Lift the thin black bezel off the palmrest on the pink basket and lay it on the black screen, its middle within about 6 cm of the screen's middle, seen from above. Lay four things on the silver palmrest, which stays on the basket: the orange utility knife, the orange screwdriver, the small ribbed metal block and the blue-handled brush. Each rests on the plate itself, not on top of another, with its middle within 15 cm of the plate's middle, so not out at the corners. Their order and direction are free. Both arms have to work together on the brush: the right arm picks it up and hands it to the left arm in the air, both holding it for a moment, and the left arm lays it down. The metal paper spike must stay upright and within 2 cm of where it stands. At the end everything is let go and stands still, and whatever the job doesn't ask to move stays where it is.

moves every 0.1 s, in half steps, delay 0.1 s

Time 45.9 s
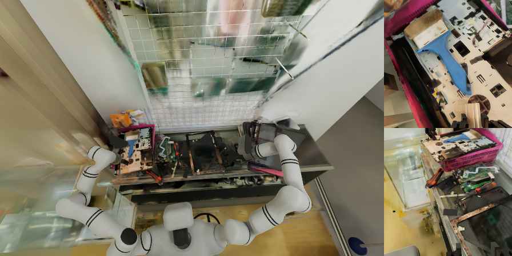C551 R535699354434573517525500597048e583643288 L389721366489592537590526465026e376669295

L498514500502498500490
L498514500
L500514500
L500510500500500500517
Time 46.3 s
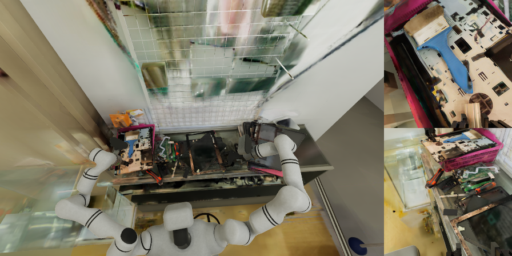C551 R535699354434573517525500597048e583643288 L388724366488592538590526466026e375671294

L502506502500500500517
L502502502500500500514
hold
hold
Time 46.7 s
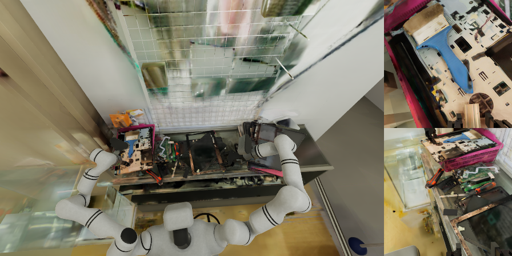C551 R535699354434573517525500597048e583643288 L388725366488592538590526466041e375671294

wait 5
L502474498
L506444497500498498500
L531440491502488496500
L552452481503480494500
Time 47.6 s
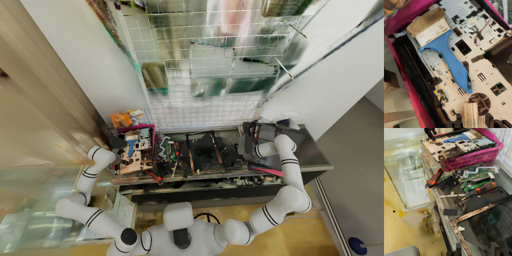C551 R535699354434573517525500597048e583643288 L391717365487592537593525471042e377668296

L540474484500490498500
L542492484500484498515
L555502478501468494514
L567502475503470492508e527472515
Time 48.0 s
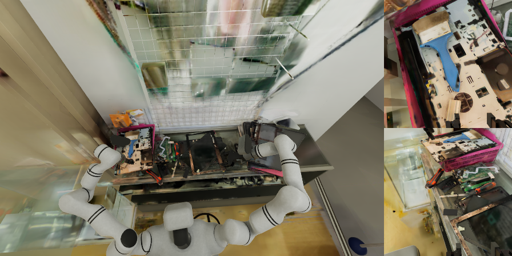C551 R535699354434573517525500597048e583643288 L398714362485592536597522486051e381664299

L567504475501470492500e529468513
L563500476503468494500
L567502477503468494500
L569508475501470492500
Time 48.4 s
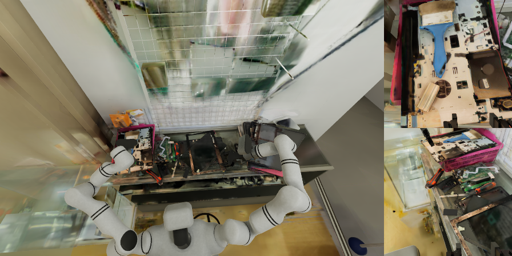C551 R535699354434573517525500597048e583643288 L411715357481593533598516513055e388660304

L567510473501470492500e542472519
L565514473501468494500e545470513
L567510477505468492500
L567518477503470492500
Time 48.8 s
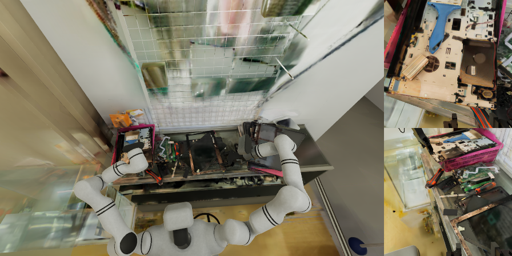C551 R535699354434573517525500597048e583643288 L426718351478593528590508543055e398656309

L563524476501470492500
L540516484498484496500e530484505
L532514485498488498500e524480499
L534512487503480494500
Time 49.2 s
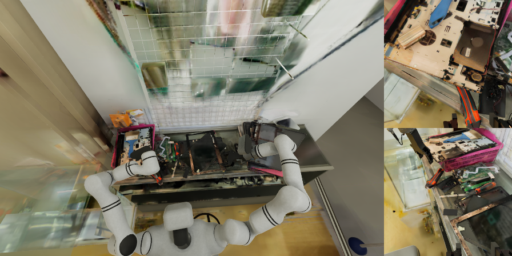C551 R535699354434573517525500597048e583643288 L434722347477594524581505559055e405655312

L535516488501482494500
L525512489500488496500
L521510490500492498500
L517510492500492498500
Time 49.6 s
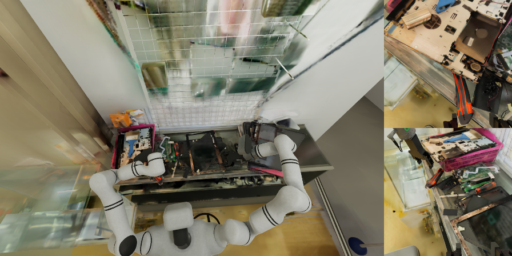C551 R535699354434573517525500597048e583643288 L439724345477595523574502567055e409654313

L517510494500492498500e512490497
L513508493498494498500e511488495
L515504496500494496500
L513504495500492498500
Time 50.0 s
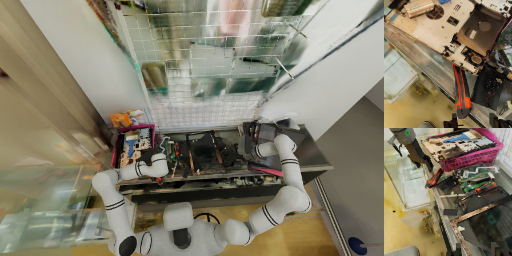C551 R535699354434573517525500597048e583643288 L442726344477595521570501571055e411653313

L513506493500494498500
L509506495
L502502496
L500502498
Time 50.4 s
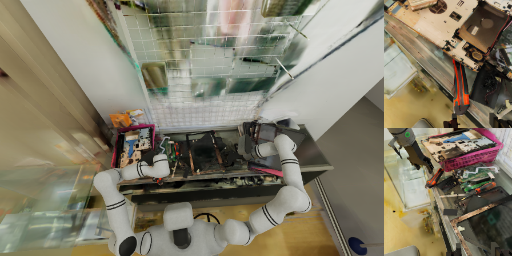C551 R535699354434573517525500597048e583643288 L444727343478595521567499574055e412653314

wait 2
L496524502502498502500
L491548505504498504500
L489560505503500506500
L487564505503502506500
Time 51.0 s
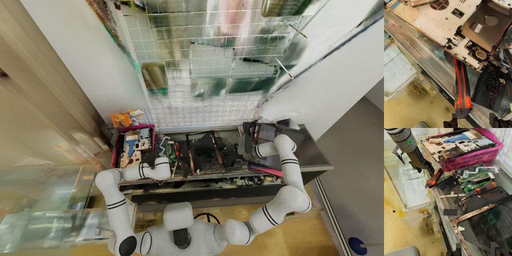C551 R535699354434573517525500597048e583643288 L442735344475594523566499575055e412656315

L487566507502502504500
L487564507502500504500
L492538503
L494532503
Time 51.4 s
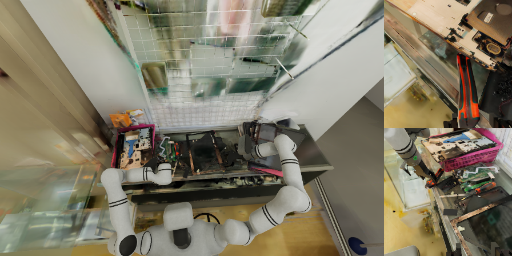C551 R535699354434573517525500597048e583643288 L440745346472593525566500575055e412661318

L491536509
L491532505e489530509
L494524503e489526507
L494522503
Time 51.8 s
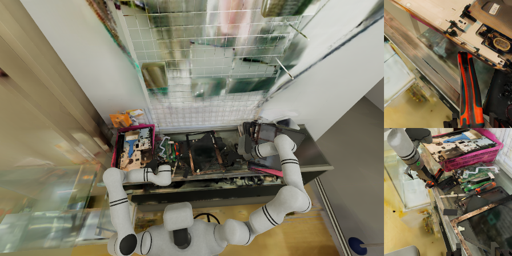C551 R535699354434573517525500597048e583643288 L438752348472593525566500575055e411665319

L496514502498500500460
L500504500500502500460
L500500500500500500460
L500500500500500500464
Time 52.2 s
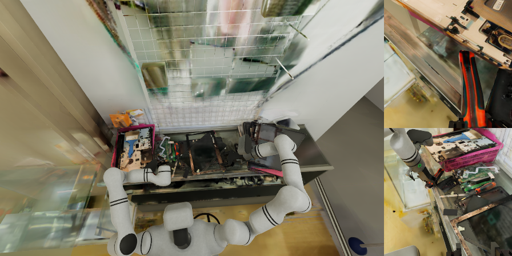C551 R535699354434573517525500597048e583643288 L438753348472593525567500575037e410667320

L500500500500500500464
L500500498500500500464
L512484499
L524468501
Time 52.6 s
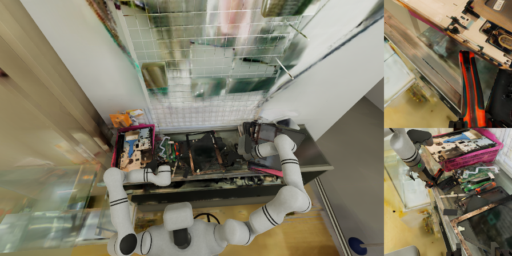C551 R535699354434573517525500597048e583643288 L438753348472593525566500575037e411667320

L520476504
L508492501
hold
hold
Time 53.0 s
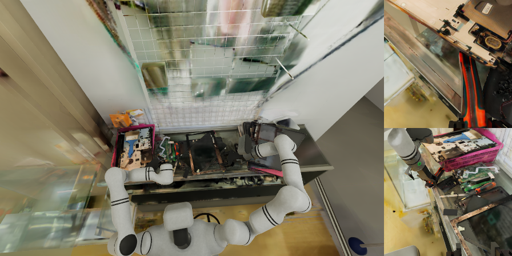C551 R535699354434573517525500597048e583643288 L441750348472593525566500575037e414665320

hold
L522488502500502500490
L544478505498504498490
L562472507498508498490
L564470507500506498490
L565452509500508498490
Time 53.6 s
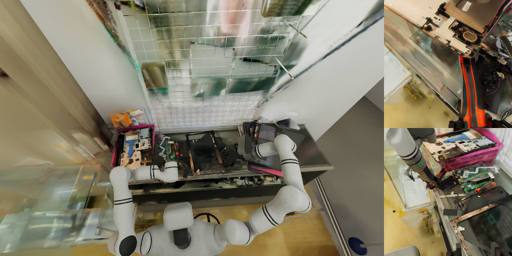C551 R535699354434573517525500597048e583643288 L449745349473593525569500573037e420663320

L559434512500510500490
L530412517502510500490
L504398521502510500490
L469410527504510500490
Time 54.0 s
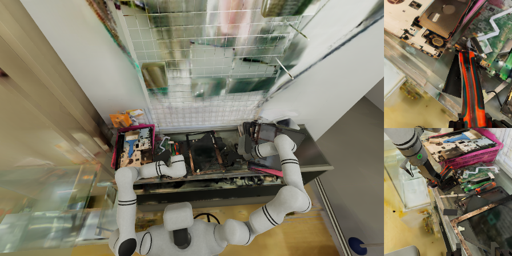C551 R535699354434573517525500597048e583643288 L458731351475593526575501567037e427657318

L451432525502512498490
L437460522502514500490
L435480521502514498490
L435490521500514498490
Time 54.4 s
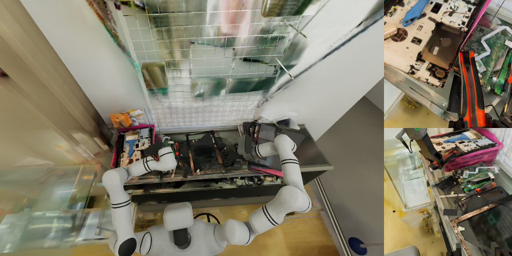C551 R535699354434573517525500597048e583643288 L449719356478593530582501557037e419652314

L433492523502512498490
L435494521502512498490
L433494521502512500490
L433494521502512500490
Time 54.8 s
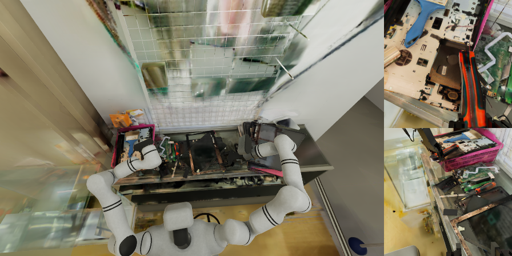C551 R535699354434573517525500597048e583643288 L436718360482593532588501547037e405653311

L433494521502512498490
L434494519502512498490
L434494519502512498490
L433498521500512498490
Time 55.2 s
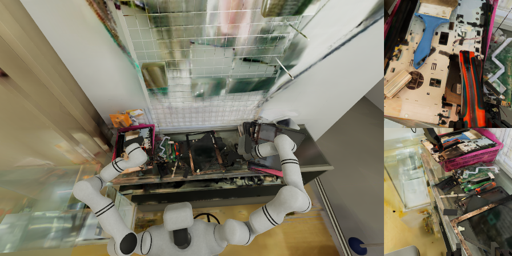C551 R535699354434573517525500597048e583643288 L422717364487593535594501534037e394655305

L438502520500510498490
L461502512
L473510511502508498490
L476516514502514500490
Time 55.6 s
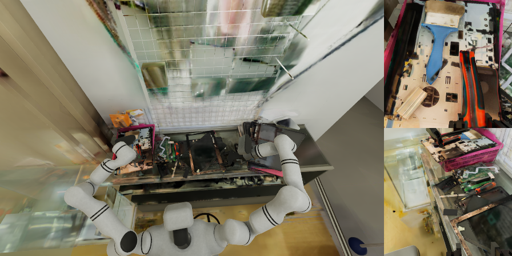C551 R535699354434573517525500597048e583643288 L414718367489593535596500528037e388656301

L473520509500510500490
L479514508500508500490
L487514507
L493512505
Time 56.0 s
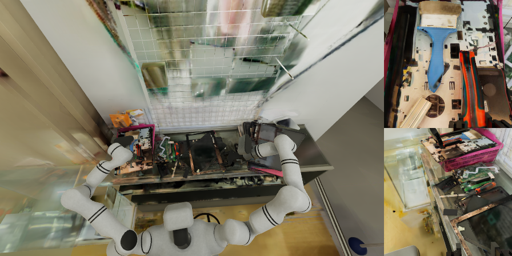C551 R535699354434573517525500597048e583643288 L410722368492593536598501521037e384658299

L496512504
L498514502
L498514502e492516501
L498512502e492516501
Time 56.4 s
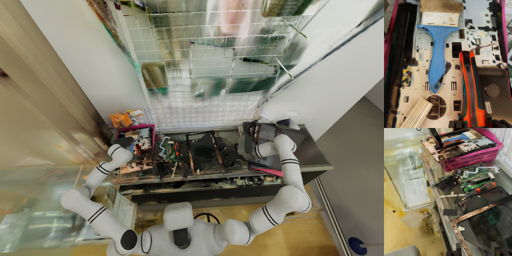C551 R535699354434573517525500597048e583643288 L409725369492593536598500521037e383660299

L498510502500500500517
L498506502500502500517
L500500502502502498514
hold
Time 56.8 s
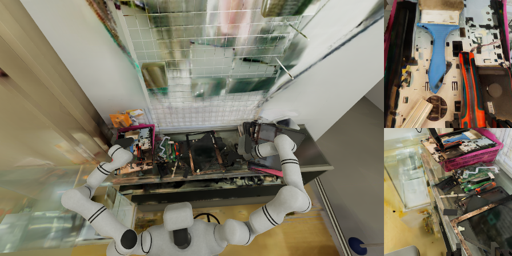C551 R535699354434573517525500597048e583643288 L409726369493593536598500520052e382661299

hold
hold
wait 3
L504474502
L506446503
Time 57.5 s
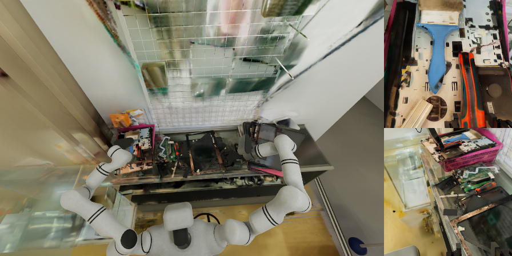C551 R535699354434573517525500597048e583643288 L409725369493593536598500520052e383661299

L531446513506498503500
L554460522510498503500
L541482514506502503500
L539494514504502502494
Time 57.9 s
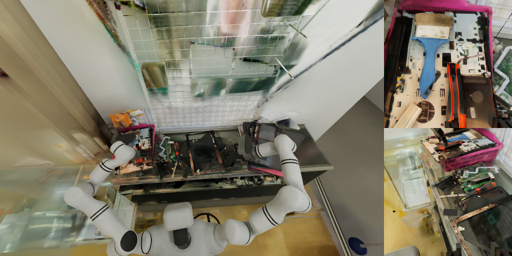C551 R535699354434573517525500597048e583643288 L417716372492591541598499521052e389658303

L548500519506498503494
L568504523508502503500
L568508523508502505500
L568510523508502503500
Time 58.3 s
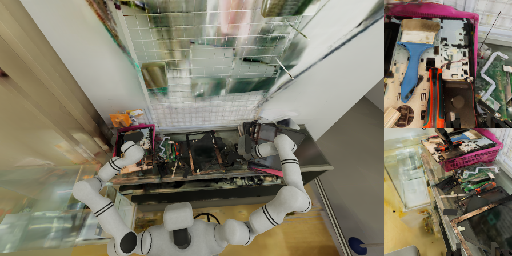C551 R535699354434573517525500597048e583643288 L427716376489589545597500524047e395658308

L568508523508502503500e548514537
L566508523508502503500e551516536
L568512523506502503500
L566514523508502505500
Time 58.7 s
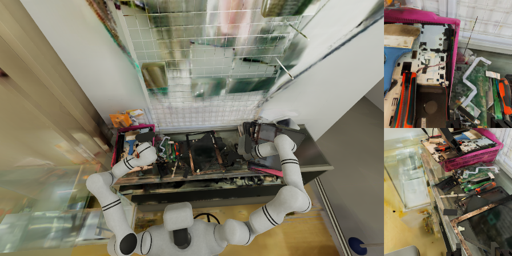C551 R535699354434573517525500597048e583643288 L438717380489586550597499524047e404660314

L566516523508502503500
L566520521508502503500
L564522521508500503500
L564526521508500505500
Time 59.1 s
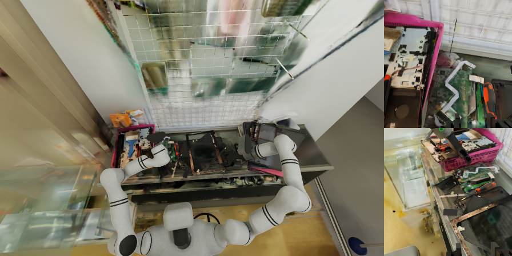C551 R535699354434573517525500597048e583643288 L451720385487583555597499524047e414661318

L560528520508500505500
L539518510
L533516508504502502500
L531518513
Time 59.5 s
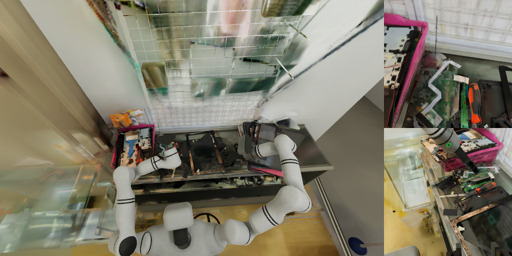C551 R535699354434573517525500597048e583643288 L461725389485580559597500525047e425664321

L535522510504502502500
L523514508
L519512506504500500500
L515510508
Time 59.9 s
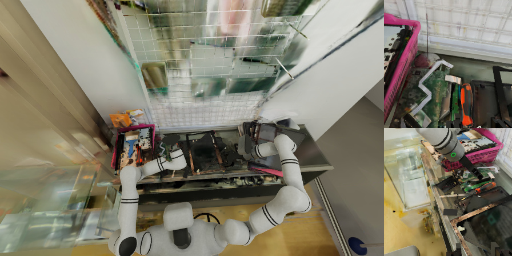C551 R535699354434573517525500597048e583643288 L466728391485578560597500525047e429666322

L514510505
L512508505502500502500
L512508505
L514508503502502502500
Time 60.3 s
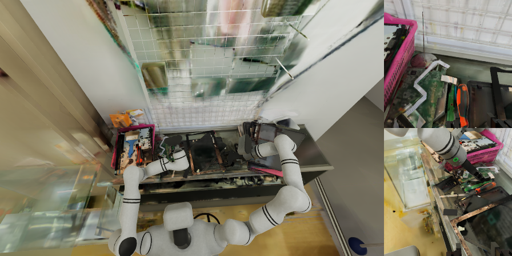C551 R535699354434573517525500597048e583643288 L469729392484578561597499526047e432667322

L512506505
L506504503
Le506512503
Le504510502
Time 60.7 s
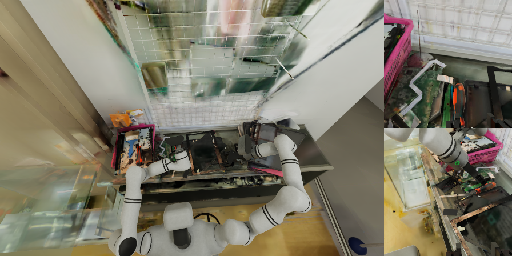C551 R535699354434573517525500597048e583643288 L470730393485577562597499525047e434668322

L498504500
L500504500
hold
hold
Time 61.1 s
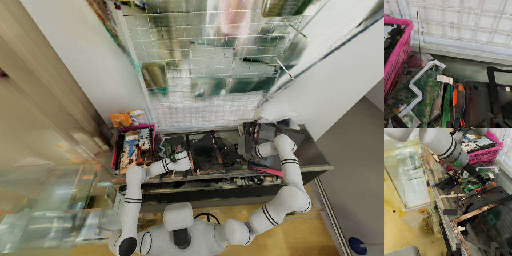C551 R535699354434573517525500597048e583643288 L471730393485577562597499525047e434670323

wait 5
L491512513
L483526526498504500500
L477538532496504500500
L476542534496504498500
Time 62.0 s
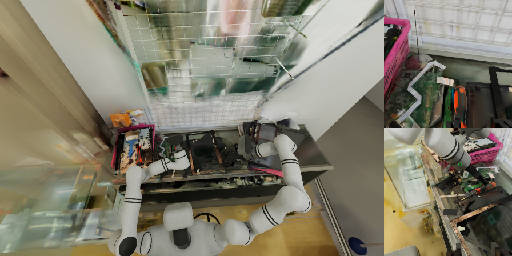C551 R535699354434573517525500597048e583643288 L469734396486577562597500522047e432672323

L480546534
L482546534
L488548533
L492548533
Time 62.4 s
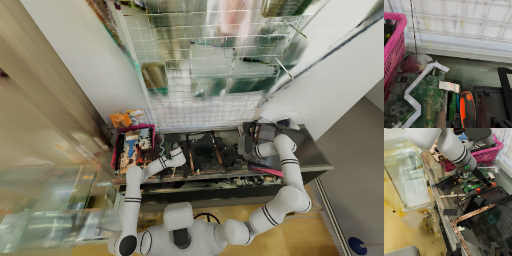C551 R535699354434573517525500597048e583643288 L465743405487578561598500521047e431678324

L495542526
L496534518
L497524512
L497520508
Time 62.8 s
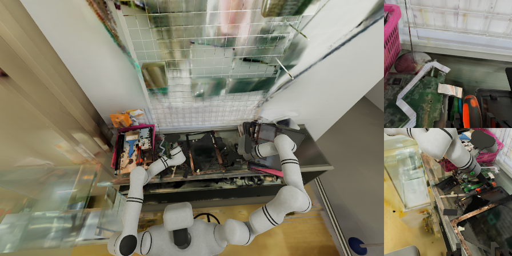C551 R535699354434573517525500597048e583643288 L464749409487578561598500521047e432682325

L500512504498500500460
L500510498496500500460
L505510492496500500468
L503508492498500500472
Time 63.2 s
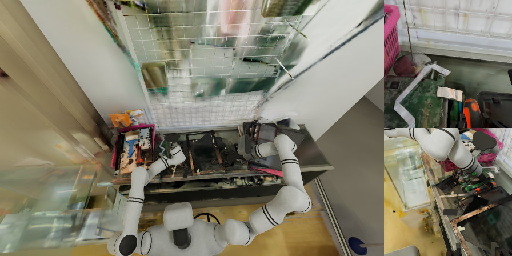C551 R535699354434573517525500597048e583643288 L463750411487578561598500521029e433683325

L503508492498500500472
L501510492496500500472
L499486494
L497464494
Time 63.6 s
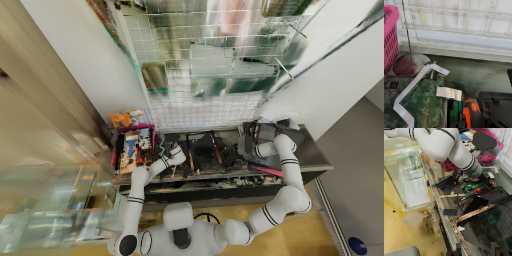C551 R535699354434573517525500597048e583643288 L464750410487578561598501520029e434682325

L492446501
L485442504
L490464503
L496486502
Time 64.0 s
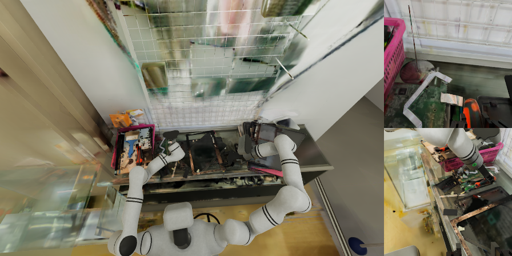C551 R535699354434573517525500597048e583643288 L462742410487579560598501520029e433678324

hold
hold
L490474501
L480450500502500498490
L463418506
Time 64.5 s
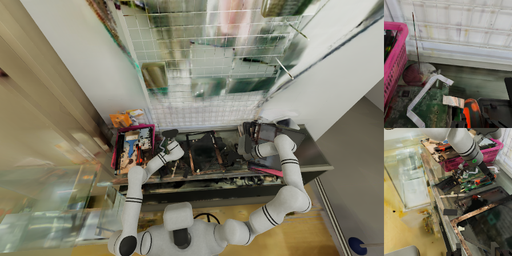C551 R535699354434573517525500597048e583643288 L461738410487579560598501520029e432675324

L455406505
L443408508
L439420508504498498490
L433444509
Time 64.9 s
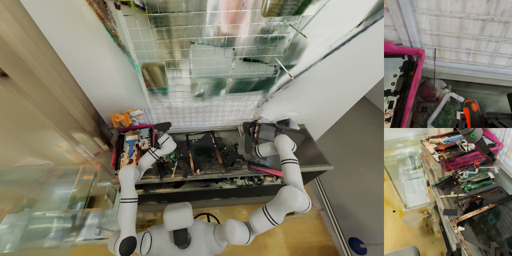C551 R535699354434573517525500597048e583643288 L452721410487578561598501520029e426668322

L433464509
L431482507
L433490507
L433496507
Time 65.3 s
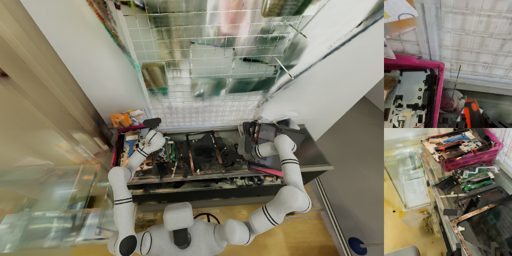C551 R535699354434573517525500597048e583643288 L438715412487578562598500520029e417665320

L433498507502500500490
L433500509
L433500509
L435502509e461518492
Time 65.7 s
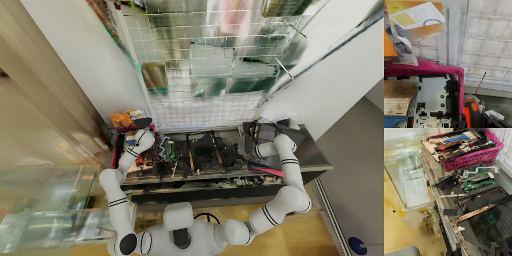C551 R535699354434573517525500597048e583643288 L425715414487577562598501519029e409666319

L439506510e465520492
L457510506
L469512507502498498490
L473514509
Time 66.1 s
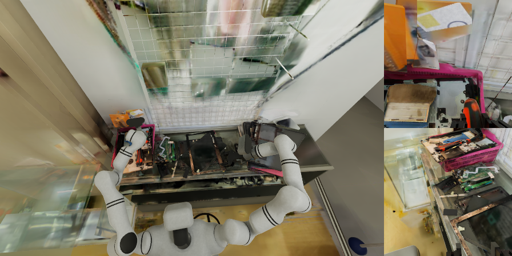C551 R535699354434573517525500597048e583643288 L415716415487577562598501520029e404668318

L469516507
L477512506
L487512505
L494514501
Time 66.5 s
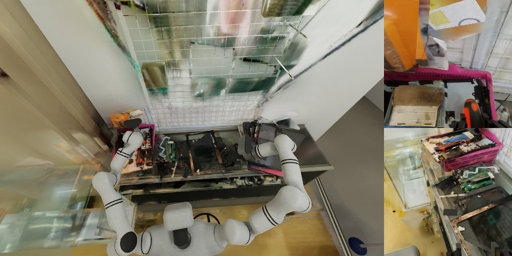C551 R535699354434573517525500597048e583643288 L410720417487577563598500520029e401670317

L498514502
L498514502
L498514502
L498512502
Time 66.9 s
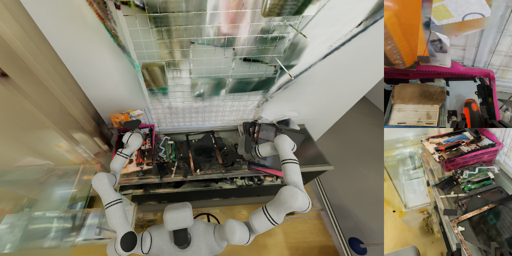C551 R535699354434573517525500597048e583643288 L410722417487577563598500520029e400672317

L498508500500500500517
L500506500500500500517
L500502500500502500514
L498502500
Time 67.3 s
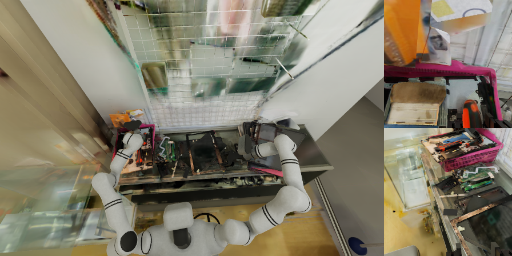C551 R535699354434573517525500597048e583643288 L410723417487577563598500520043e399672317

hold
hold
L502472500
L502444498
